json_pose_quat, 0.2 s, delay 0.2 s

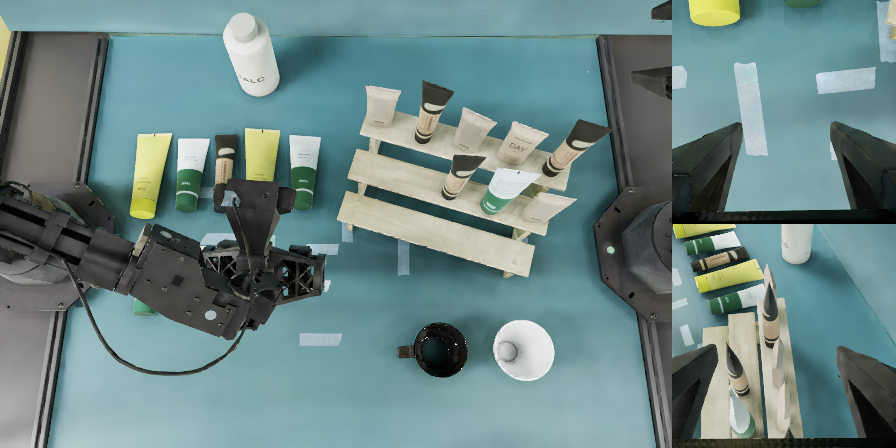R 90 -254 404, 33 80 -50, 92 -39 0, 62. L -27 102 101, 47 -6 -88, -7 -100 3, 47. Camera -173 -2 778, 27 3 -96, 2 -100 -3
{"right": {"position": [0.090, -0.254, 0.404], "rotation": [0.276, -0.723, -0.479, -0.414], "gripper": 0.062}, "left": {"position": [-0.027, 0.102, 0.101], "rotation": [0.023, 0.970, -0.030, 0.242], "gripper": 0.047}}

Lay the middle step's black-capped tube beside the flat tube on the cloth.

{"left": {"position": [-0.024, 0.040, 0.128], "rotation": [0.049, 0.934, -0.047, 0.352], "gripper": 0.046}}
